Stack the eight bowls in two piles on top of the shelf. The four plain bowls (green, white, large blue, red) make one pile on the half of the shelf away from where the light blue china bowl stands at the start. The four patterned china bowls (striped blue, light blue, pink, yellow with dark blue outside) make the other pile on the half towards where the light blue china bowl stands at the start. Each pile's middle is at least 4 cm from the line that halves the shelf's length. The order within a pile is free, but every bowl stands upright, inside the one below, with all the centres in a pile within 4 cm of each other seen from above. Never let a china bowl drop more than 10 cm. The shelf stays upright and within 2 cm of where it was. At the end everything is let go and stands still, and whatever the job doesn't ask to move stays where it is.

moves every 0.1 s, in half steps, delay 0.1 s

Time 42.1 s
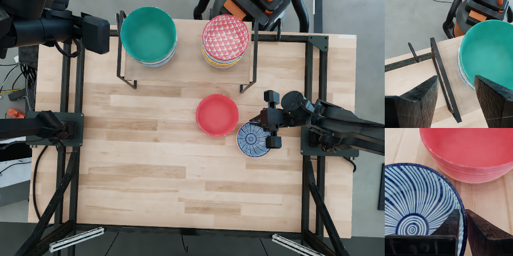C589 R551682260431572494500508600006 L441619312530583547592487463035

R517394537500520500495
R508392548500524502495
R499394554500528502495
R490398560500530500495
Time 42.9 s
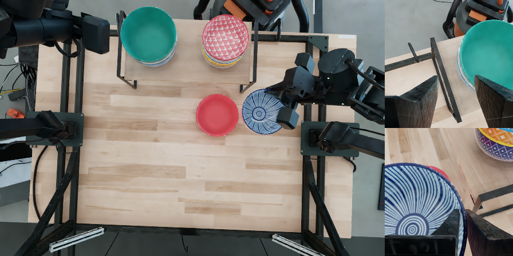C589 R550641284435573521538507592006 L441619312530583547592487463035

R472414577500532500495
R469422576500532500495
R470428578500530502495
R474452562500522502495
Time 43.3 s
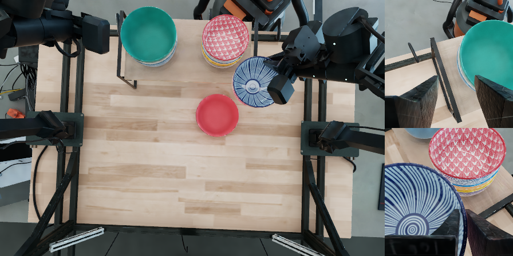C589 R544626299442573535558507581006 L441619312530583547592487463035

R480474542500514500495
R486486528500508500495
R489486521500506502495
R492488518500506502495
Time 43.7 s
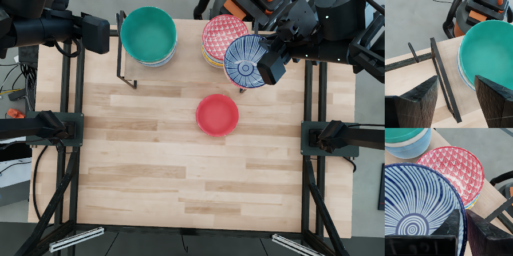C589 R541622306444573539563507577006 L441619312530583547592487463035

R493492514
R495492512
R494490510500502502495
R496492509500504502495
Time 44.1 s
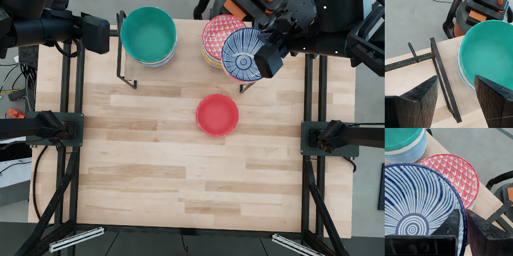C589 R540621308445574540565507576006 L441619312530583547592487463035

R496494509
R496494509502504500495
R496494507
R497494503
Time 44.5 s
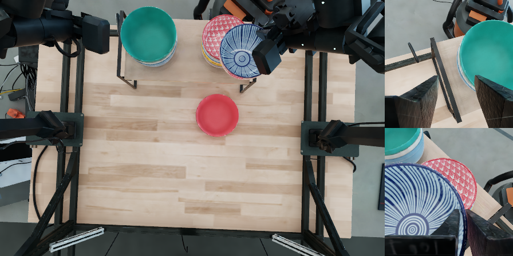C589 R539621310447574541567507574006 L441619312530583547592487463035

R500494502
R500496500
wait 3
R486500528500508500495
R472504554500516500495
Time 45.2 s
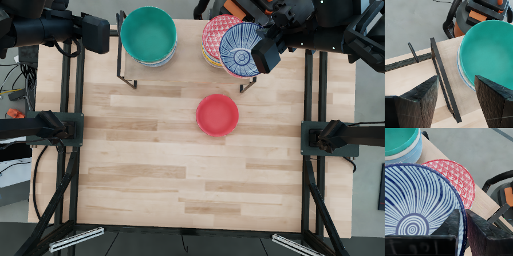C589 R538620311447574542567507574006 L441619312530583547592487463035

R469508567501522498495
R475532556501518498495
R481552540501512498495
R483566531500510498495
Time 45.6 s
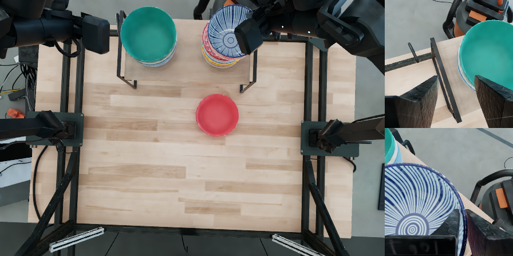C589 R533627323454574549576505565006 L441619312530583547592487463035

R489544521500506500495
R494526510
R499520502
R500512500500500500515
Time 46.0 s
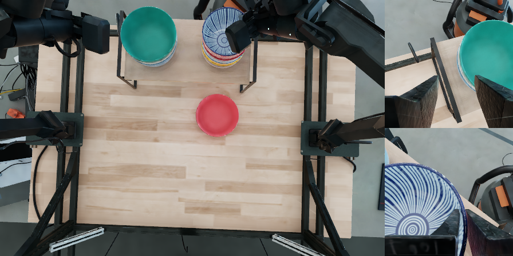C589 R532634325456574550578505562006 L441619312530583547592487463035

R500504500500500500515
R500498498500500500512
hold
hold
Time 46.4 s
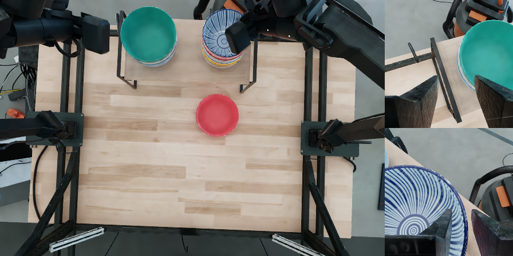C589 R532634325455574550578505562019 L441619312530583547592487463035

hold
hold
R500498500 L522492482
R498496500 L545484464
R500494500 L556480453
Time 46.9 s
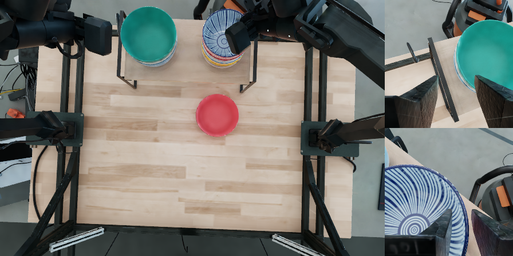C589 R531634325455574550578505562019 L446617309531583547592487463035

L533488473
R500492500 L534490473500500498500
R500488500 L547490464
R500484500 L553490456500502500500
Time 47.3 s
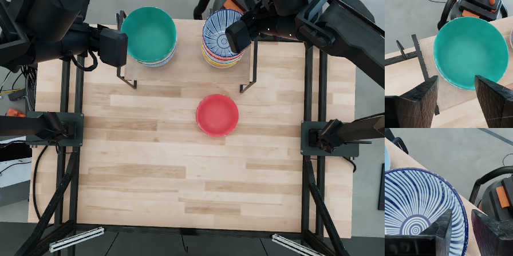C589 R531632325455574550578505562019 L454615302531583547592487463035

R502484500 L553498458
R502480500 L555506455
R502478500 L553512456500502500500
R506476499500500498517 L548522461
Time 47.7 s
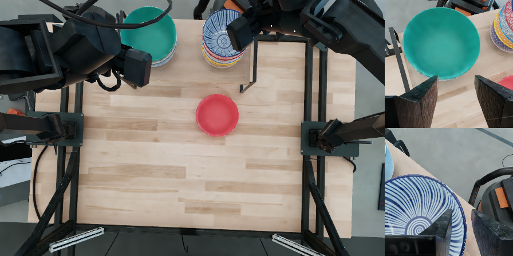C589 R532628325455574550578505563019 L465616293531583547592487462035

R507476494500500498517 L548532461
R509476494500500500510 L545536464500502498500
R510478491 L541542465
R512478489 L539546468
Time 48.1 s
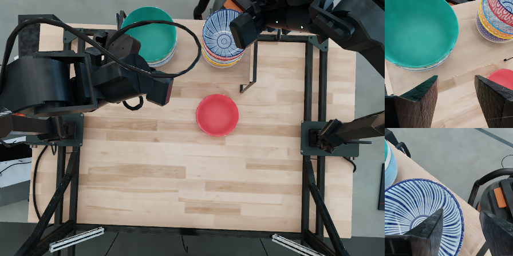C589 R533623324455574550578505563035 L474623286532582546591487460035

R515476486 L539552468502502500500
R517480485 L537554468
R517484485 L534554471
R516486488 L534552471
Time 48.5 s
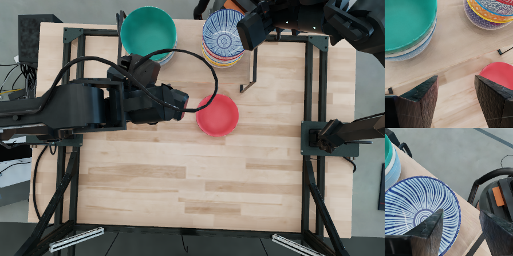C589 R536619321455574550578505563035 L480632280533582547590487459035

R516488488 L534556471
R514490488 L533556473500502500500
R514492488 L533556473
R512492489 L532556471
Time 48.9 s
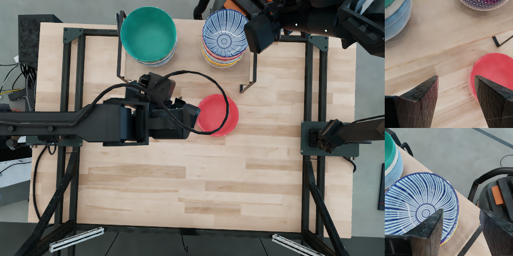C589 R538617319455574550578505563035 L487643274533582547590487459035

R514494490 L530558472502502501500
R514492488 L528554472
R512494491 L527550477
R510496491 L524544480
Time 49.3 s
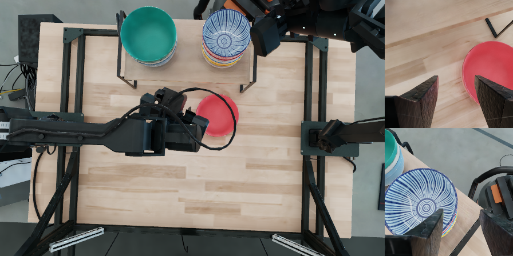C589 R541615317455574550578505563035 L493654269534581547590487458035

R509498494 L520536483
R505500497 L510522489
R503500497 L508516492
R503498497 L510516491
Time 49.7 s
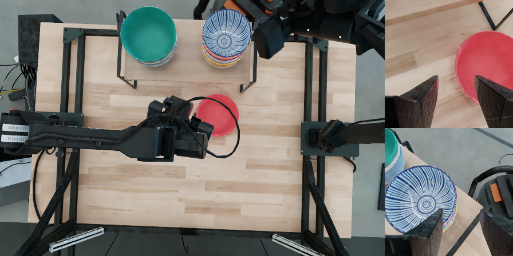C589 R542614315455574550578505563035 L496661266534581547590488458035

R504498499 L510516491
R504498499 L509514494
L507510496
R503500497 L505508497
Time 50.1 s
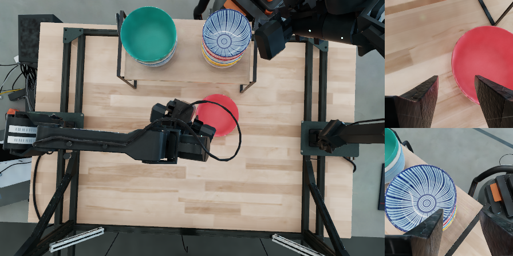C589 R542614315455574550578505563035 L498664265533581547590488458035

L505508495
L505508497
R502500500 L505508497500502498500
L503508497
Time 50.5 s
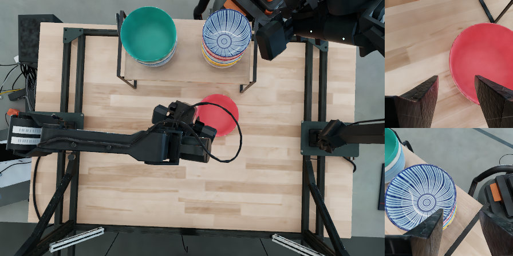C589 R543614314455574550578505563035 L498665264534581547590487458035

L501504498
hold
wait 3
L508526515
L514550530
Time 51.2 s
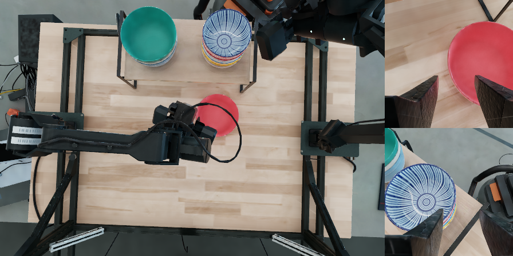C589 R543614314455574550578505563035 L499667264535581547589486457035

L511548526
L513548526
L520554530
L519552534
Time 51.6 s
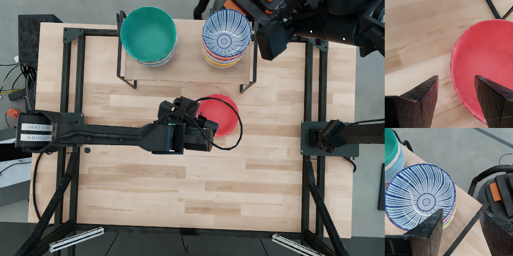C589 R543614314455574550578505563035 L502678270535581547589486457035

L512538524502500501490
L510526514502500500490
L506516507500500500468
L503506503500500500473
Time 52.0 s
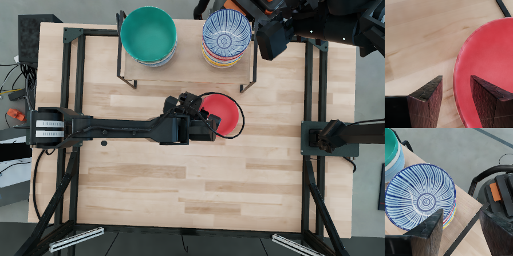C589 R543614314455574550578505563035 L504684274535581547589487457014

L500500500500500500486
hold
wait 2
L500484500
L498468499
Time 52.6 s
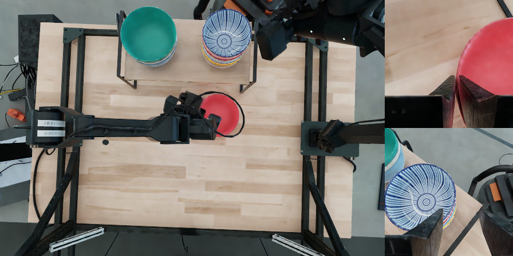C589 R543614314455574550578505563035 L504684274534581547589487457003

L491436498
L485414498
L474398502498498500497
L464396505
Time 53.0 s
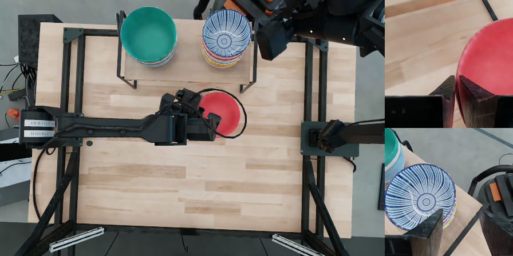C589 R543614314455574550578505563035 L501668274534581547589487457003

L454396514
L450400521500498500497
L448404532
L448406540500498500497
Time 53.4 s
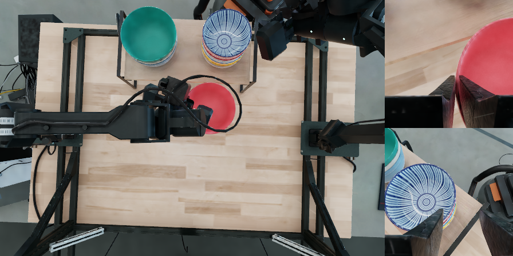C589 R543614314455574550578505563035 L492648277533582547590487459003

L448410548498496500497
L448414554
L447418559
L448422563500498500497
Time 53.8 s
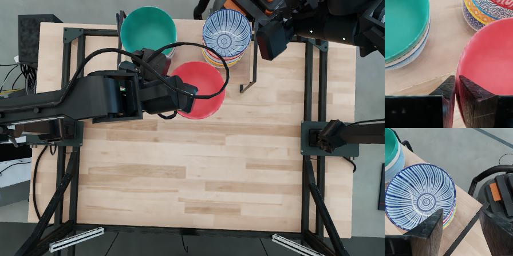C589 R543614314455574550578505563035 L481630288532582547591487461003

L448432564
L448440564
L458458554
L469472541
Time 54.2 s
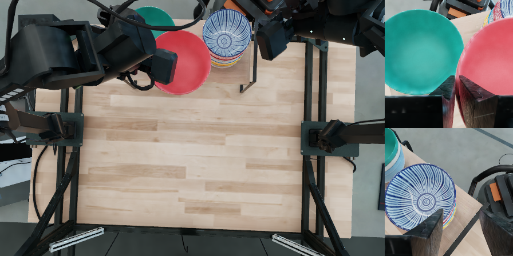C589 R543614314455574550578505563035 L471618301531583547591487462003

L477482531500498502497
L486490518
L487492516
L487496516
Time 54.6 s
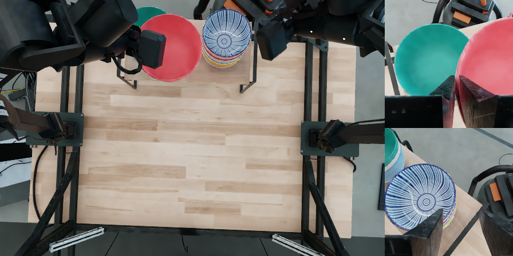C589 R543614314455574550578505563035 L468616305530583547592488462003

L486496518
L489494513
L492496510
L492496508
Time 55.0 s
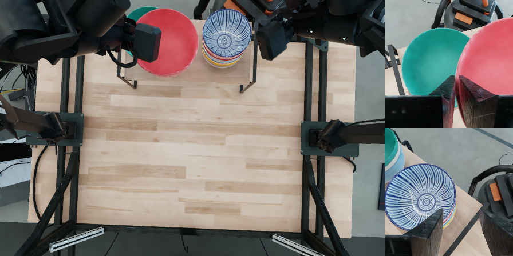C589 R543614314455574550578505563035 L466615308530583547592488463003

L492496510
L494496508
L494500508
L496498507
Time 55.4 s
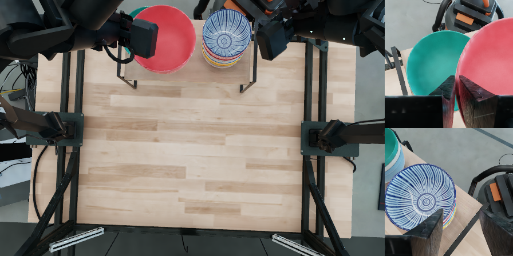C589 R543614314455574550578505563035 L465615309530583547592487463003

L497498503
hold
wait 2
L483506523
L464512546
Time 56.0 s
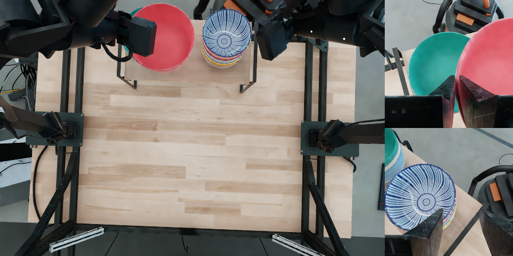C589 R543614314455574550578505563035 L463615311531583547592487463003

L454518557
L462534547498500499497
L470550538
L477554532
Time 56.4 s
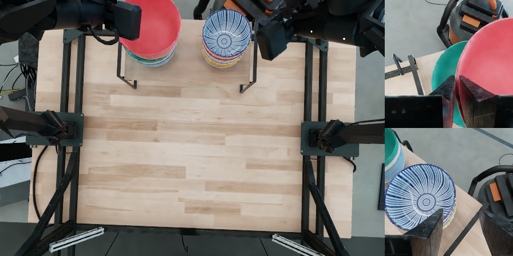C589 R543614314455574550578505563035 L456620320531583546592486463003

L484560520
L492568510
L495554505
L499532502
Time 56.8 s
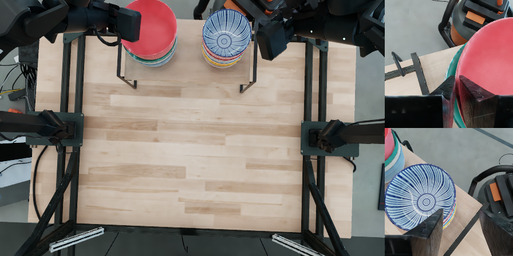C589 R543614314455574550578505563035 L453634324531584545592486463003

L500520502
L500514500500500498517
L500506500500500500517
L500502500500500500513
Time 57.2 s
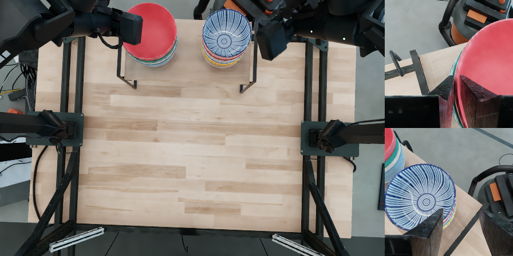C589 R543614314455574550578505563035 L453636324532583546592485463011

hold
hold
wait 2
L500486500
L500466498
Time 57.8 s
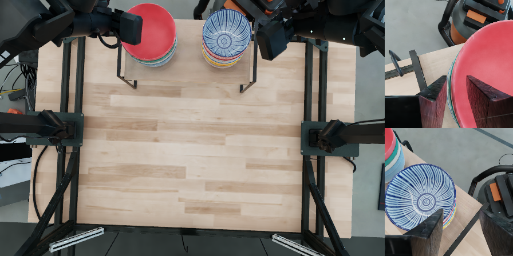C589 R543614314455574550578505563035 L453636324532583546592485463018

L489440488500500500540
L481422482500500500540
L465426466500500500528
L455440453500500500509
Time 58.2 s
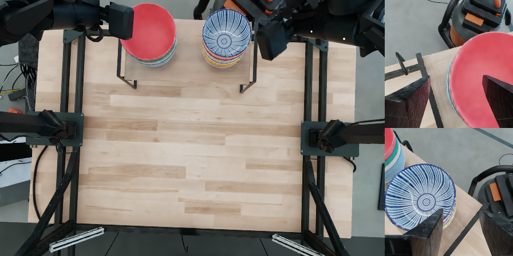C589 R543614314455574550578505563035 L449622320532583546592485463058

L464468464
L478482479
L486492487
L489494490
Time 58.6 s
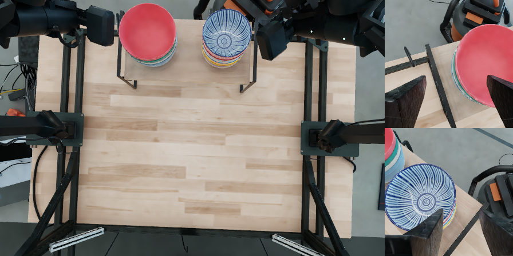C589 R543614314455574550578505563035 L444617315532583546592485463059

L492496492
L492496494
L492496494
L492496494
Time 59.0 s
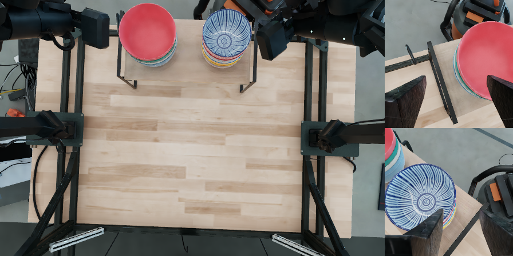C589 R543614314455574550578505563035 L442616313532583546592485463059

L494496493
L495496497
hold
hold
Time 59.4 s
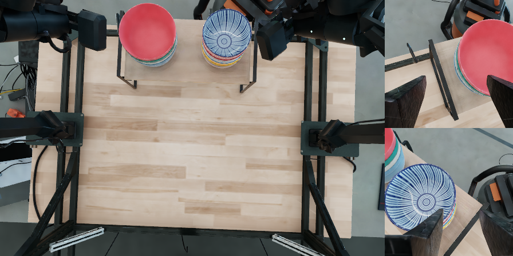C589 R543614314455574550578505563035 L441615312532583546592485463059

hold
hold
hold
hold
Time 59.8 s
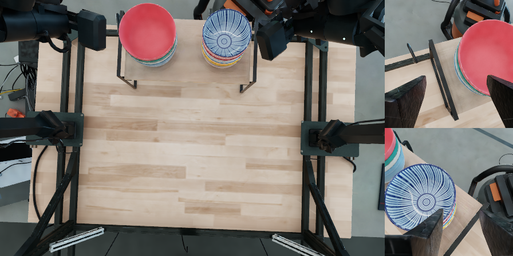C589 R543614314455574550578505563035 L441615312532583546592485463059

hold
hold
hold
hold
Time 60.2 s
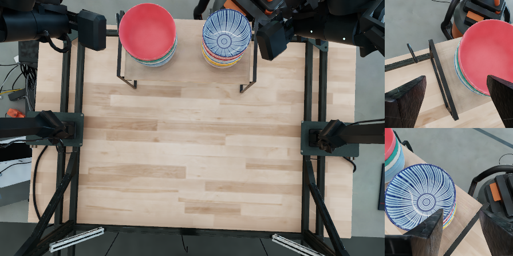C589 R543614314455574550578505563035 L441615312532583546592485463059

hold
hold
hold
hold
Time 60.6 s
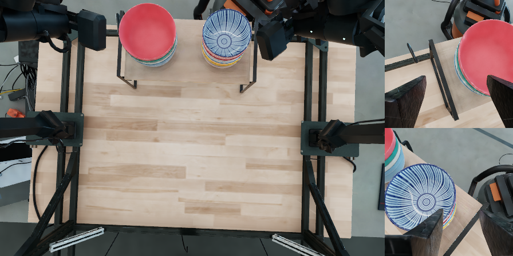C589 R543614314455574550578505563035 L441615312532583546592485463059

done
